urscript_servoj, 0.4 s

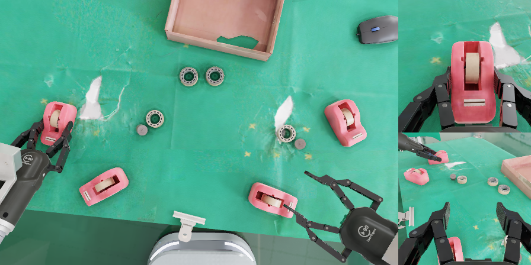R joints 33 -32 -32 57 -22 -67 -35, 379 -166 174, 50 81 -31, 85 -52 1, 64. L joints -30 41 36 -66 -10 12 51, 506 334 23, 82 -22 -53, -25 -97 0, 52. Camera 451 2 709, 5 1 -100, 1 -100 -1
servoj([0.5760, -0.5580, -0.5590, 0.9997, -0.3884, -1.1726, -0.6058]) # right
rq_move(92) # right
servoj([-0.5205, 0.7164, 0.6234, -1.1580, -0.1729, 0.2152, 0.8905]) # left
rq_move(123) # left

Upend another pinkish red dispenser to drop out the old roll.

rq_move(89) # right
servoj([-0.4737, 0.6208, 0.5889, -1.3244, -0.1964, 0.1390, 0.8548]) # left
rq_move(166) # left
